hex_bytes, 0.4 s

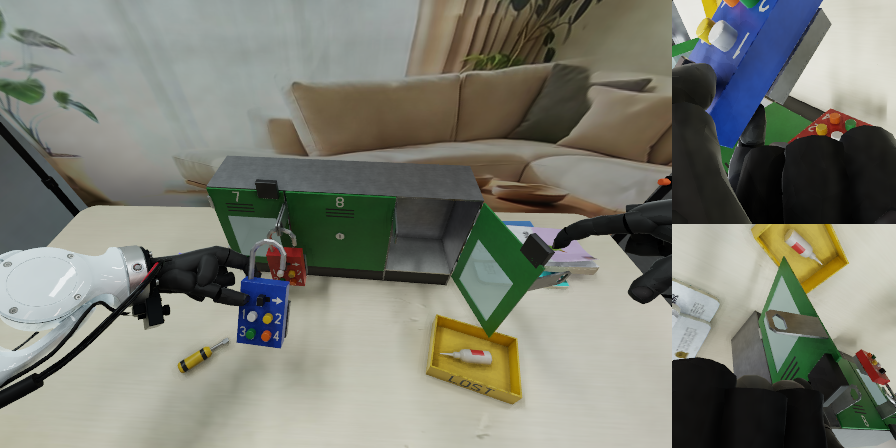R 359 323 226, -58 75 -33, 5 -37 -93, 93, tips -49 -92 204, -44 -210 196, -20 -127 109, -5 -129 101, 11 -124 92. L -139 396 251, 92 25 -28, 7 62 78, 21, tips -21 121 189, -25 152 183, -34 122 110, -15 126 105, -3 128 97. Camera 613, -1 70 71, 100 1 0

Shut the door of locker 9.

66085A95F80080080003B800800800800800800800800800800800800800800800800800800800800800FFF800800800800800800800800800800800800800800800
